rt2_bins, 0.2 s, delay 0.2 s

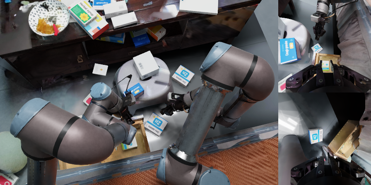R 407 -218 219, 3 69 -72, -60 59 54, 14. L 371 -33 371, -25 -32 -91, -96 -3 27, 32. Camera 67 2 1695, 31 -8 -95, -24 -97 0

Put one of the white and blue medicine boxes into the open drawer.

0 124 135 114 126 128 130 214 128 128 128 128 128 128 163
